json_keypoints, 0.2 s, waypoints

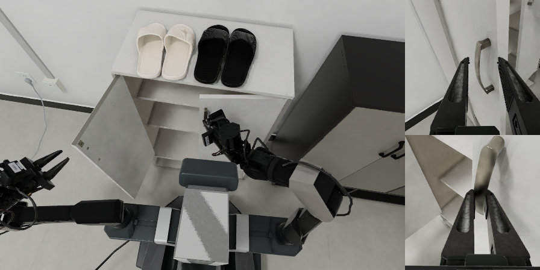R 299 20 -115, 77 55 -33, 58 -81 0, 12. L 108 431 -64, 79 -61 -5, -61 -78 -17, 29. Camera -113 10 576, 46 3 -89, 9 -100 2
{"right": {"points": [207.3, -45.7, -75.4, 290.2, 32.9, -115.4, 308.5, 7.2, -115.4]}, "left": {"points": [13.2, 504.1, -58.0, 93.2, 412.0, -67.7, 122.8, 449.6, -59.6]}}

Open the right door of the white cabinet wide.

{"right": {"points": [192.2, -69.3, -71.2, 260.7, 19.7, -115.1, 278.9, 2.2, -115.0]}, "left": {"points": [-0.7, 473.6, -29.4, 88.6, 390.6, -45.7, 115.8, 434.4, -29.3]}}
